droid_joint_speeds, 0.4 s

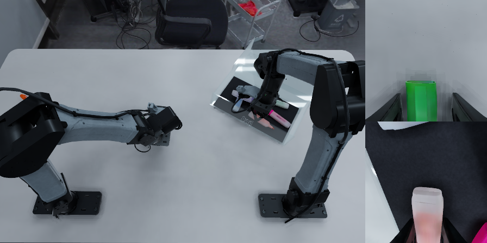R joints 9 117 81 -66 -2 -44, 317 -292 30, -22 1 -98, 78 -60 -18, 25. L joints -57 104 54 -24 -20 -48, 241 83 14, 43 -4 -90, -10 -100 0, 44. Camera -91 -9 733, 47 0 -88, 1 -100 0

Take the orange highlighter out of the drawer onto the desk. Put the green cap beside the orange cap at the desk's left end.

[-0.01, -0.03, -0.02, 0.01, 0.01, -0.02, 0.90, 0.00, 0.00, 0.01, -0.01, 0.00, -0.01, 0.88]
